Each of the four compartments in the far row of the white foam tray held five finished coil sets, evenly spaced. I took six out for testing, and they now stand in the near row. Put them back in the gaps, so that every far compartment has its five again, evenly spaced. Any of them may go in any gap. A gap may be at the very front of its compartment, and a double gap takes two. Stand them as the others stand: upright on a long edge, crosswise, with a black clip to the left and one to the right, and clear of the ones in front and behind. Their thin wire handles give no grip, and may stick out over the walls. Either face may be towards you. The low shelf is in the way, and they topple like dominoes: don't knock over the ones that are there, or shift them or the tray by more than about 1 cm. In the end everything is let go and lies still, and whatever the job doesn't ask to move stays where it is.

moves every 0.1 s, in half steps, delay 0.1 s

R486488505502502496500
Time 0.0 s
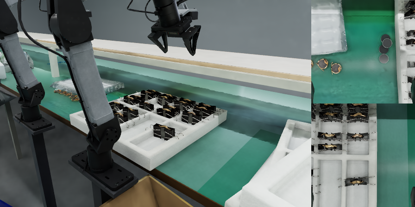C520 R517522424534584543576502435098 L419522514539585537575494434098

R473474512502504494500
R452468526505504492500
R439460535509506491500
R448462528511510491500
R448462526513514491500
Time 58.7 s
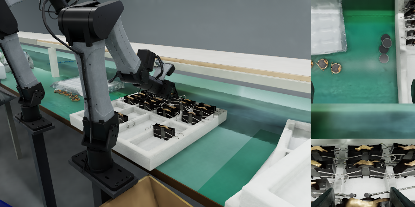C520 R515569469560538571576502435055 L419522514538585537575494434098

R528480530506496494490
R524482526506498496490
R522482526506498496490
R520480524506500496490
R518480524506500496490
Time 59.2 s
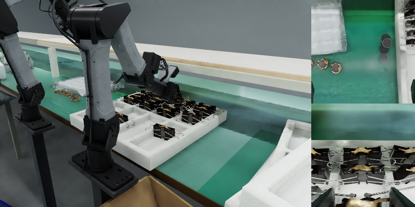C520 R519573471560539570576501435055 L419522514538585537575494434098

R513478519506500496490
R511478515506500496490
R509480511506500496490
R507482511506498498490
R507482511
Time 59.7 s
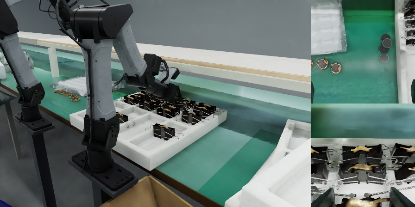C520 R519574471560540570576501435055 L419522514538585537575494434098

R507482509
R507482509
R507482509
R507482509
R505482508
R503482510
R503484510
R504486506
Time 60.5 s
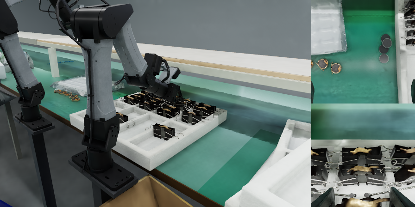C520 R520573472559539571576502435055 L419522514538585537575494434098

R502492504
R502494502
R502496502
R500498500
hold
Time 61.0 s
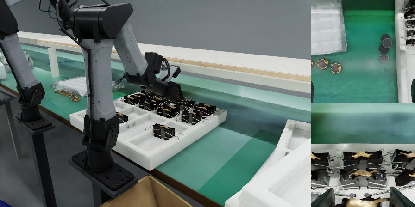C520 R520572472559538571576502435055 L419522514538585537575494434098

hold
R500506500500502502490
R500512500502504504490
R502514500502504506490
R500522498497504508490
R498528498495504510490
R498530496493504509490
R498530496493502509490
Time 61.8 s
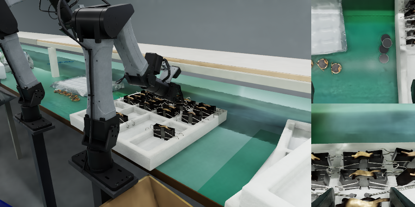C520 R520574473559539570575504434055 L419522514538585537575494434098

R500530498491502509490
R502530500491502509490
R500524500493502507490
R500524500493502507490
R500526500491502509490
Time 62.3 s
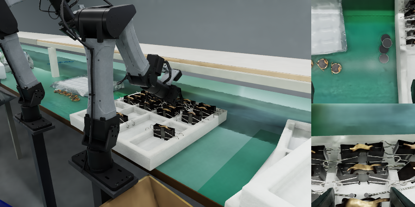C520 R521577473558544568575504434055 L419522514538585537575494434098

R500524500493502509490
R500524500493502509490
R502526502491502509490
R502530502491502511490
R502530502489502511490
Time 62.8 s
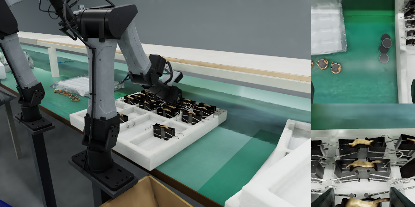C520 R521579473557549566575503433055 L419522514538585537575494434098

R502528500489502513490
R502524502491500511490
R502522502491502511490
R500524502491502511490
R500524502491502511490
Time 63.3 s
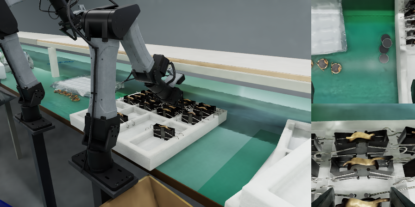C520 R522582474554557562574503433055 L419522514538585537575494434098

R500524500491502509490
R500522500489498507490
R500522498488496505490
R502514502494496502490
R502508504
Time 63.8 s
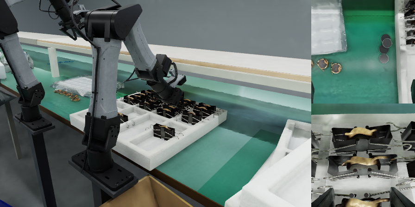C520 R522584474551561560574503433055 L419522514538585537575494434098

R500508502
R500510500
R498512498
R498514498
R498514498
R498514498
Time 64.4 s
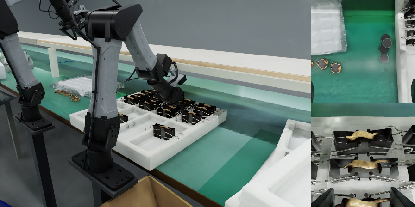C520 R522583475551561561575503434055 L419522514538585537575494434098

R498510498
R498506498
hold
hold
hold
hold
